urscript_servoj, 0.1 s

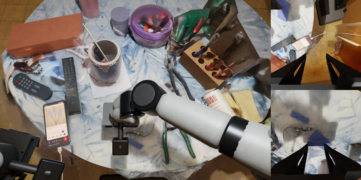R joints -52 -2 -77 -55 -49 -31 -59, 422 80 49, 1 0 -100, 2 100 0, 48. L joints -62 87 -82 -125 -12 15 -58, 308 287 193, -1 0 -100, -96 26 1, 60. Camera 308 68 638, 34 -6 -94, -3 -100 5
servoj([-0.8995, -0.0343, -1.3521, -0.9538, -0.8550, -0.5404, -1.0288]) # right
rq_move(120) # right
servoj([-1.0869, 1.5143, -1.4237, -2.1810, -0.2016, 0.2678, -1.0058]) # left
rq_move(86) # left

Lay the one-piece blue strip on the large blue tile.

servoj([-0.8955, -0.0529, -1.3340, -0.9214, -0.8670, -0.5575, -1.0202]) # right
rq_move(133) # right
rq_move(85) # left
